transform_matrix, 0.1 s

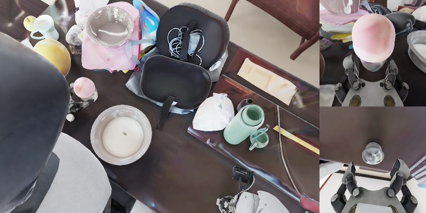R 242 -449 88, 0 0 -100, 28 -96 0, 105. L 304 253 56, 92 -36 -15, -36 -93 1, 77. Camera 151 -205 1007, 27 17 -95, 55 -84 0
right matrix: 0.959 0.285 0.004 0.242 0.285 -0.959 0.002 -0.449 0.004 0.000 -1.000 0.088; gripper: 0.105
left matrix: 0.144 -0.363 0.920 0.304 -0.043 -0.932 -0.361 0.253 0.989 0.012 -0.150 0.056; gripper: 0.077

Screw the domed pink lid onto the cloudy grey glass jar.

right matrix: 0.959 0.285 0.004 0.241 0.284 -0.959 0.004 -0.448 0.005 -0.003 -1.000 0.080; gripper: 0.106
left matrix: 0.144 -0.364 0.920 0.304 -0.043 -0.931 -0.361 0.254 0.989 0.012 -0.150 0.057; gripper: 0.112
